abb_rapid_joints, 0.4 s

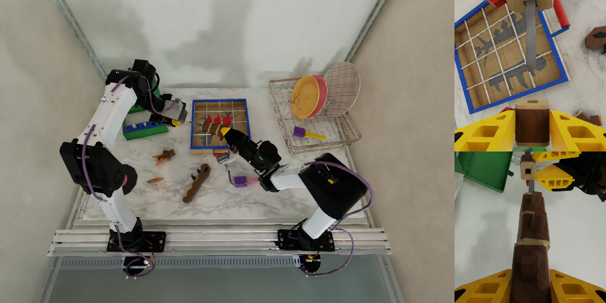R joints 40 97 32 74 -11 -107, 333 -9 224, 66 74 14, -33 11 94, 22. L joints -8 108 110 -77 32 101, 383 156 237, 14 -56 -82, -88 30 -36, 25. Camera -116 -2 854, 51 -2 -86, -1 -100 2
T_ROB_R: MoveAbsJ [40.1,97.2,31.6,74.2,-10.8,-106.8], vmax, fine, tool0;
T_ROB_R: g_MoveTo 21.8;
T_ROB_L: MoveAbsJ [-8.0,108.3,110.3,-76.9,31.7,100.9], vmax, fine, tool0;
T_ROB_L: g_MoveTo 25.0;

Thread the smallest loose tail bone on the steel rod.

T_ROB_R: MoveAbsJ [40.2,97.2,31.3,73.9,-10.2,-106.8], vmax, fine, tool0;
T_ROB_R: g_MoveTo 0.0;
T_ROB_L: MoveAbsJ [-7.9,107.2,109.3,-77.0,32.2,100.2], vmax, fine, tool0;
T_ROB_L: g_MoveTo 0.0;
